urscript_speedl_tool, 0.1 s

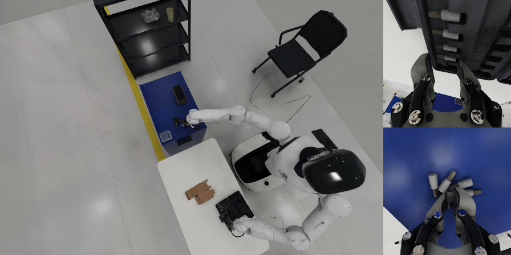R -45 1369 477, -26 96 13, -2 -14 99, 11. L 320 1496 -348, -11 96 -25, 85 22 48, 37. Camera 1531, 0 95 30, 100 0 0

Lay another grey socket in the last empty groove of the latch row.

speedl(in_tool([0.008, 0.007, -0.041, 0.00, 0.00, 0.00]), a=5) # right
rq_move(247) # right
speedl(in_tool([-0.008, -0.013, -0.059, 0.00, 0.00, 0.00]), a=5) # left
rq_move(173) # left
